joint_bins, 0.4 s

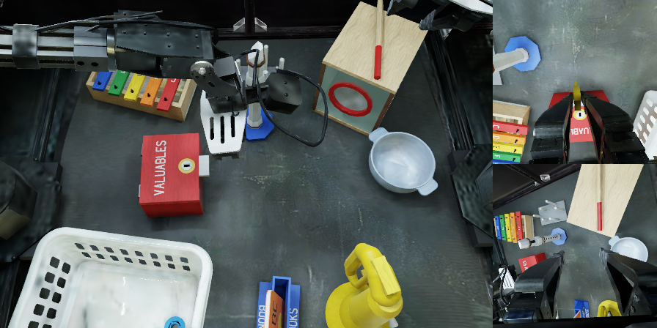R joints -19 -27 13 -19 81 87, 148 -211 332, 43 24 -87, -19 -92 -35, 45. L joints 8 11 3 0 66 6, 62 39 155, 3 -17 -98, -100 -2 -2, 8. Camera -296 21 770, 45 -1 -89, -2 -100 -1

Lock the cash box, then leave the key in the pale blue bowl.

128 128 128 128 128 128 192 127 146 107 129 110 123 0
